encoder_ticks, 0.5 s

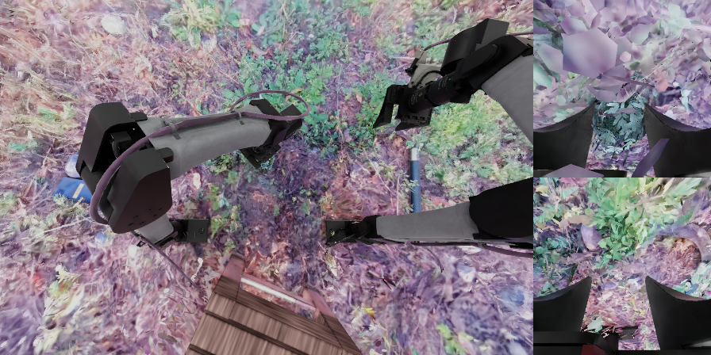R joints -12 100 85 -57 -2 -7, 348 -384 113, 29 -3 -96, -9 -100 0, 73. L joints -50 120 87 -60 -17 -95, 259 28 25, 20 23 -95, 70 -71 -2, 61. Camera 75 15 550, 20 -1 -98, 1 -100 1
1910,3190,3010,1394,2026,1974,73,1478,3417,3041,1369,1851,970,61

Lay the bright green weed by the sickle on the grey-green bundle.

1910,3190,3010,1394,2026,1974,72,1430,3399,3022,1356,1853,919,20
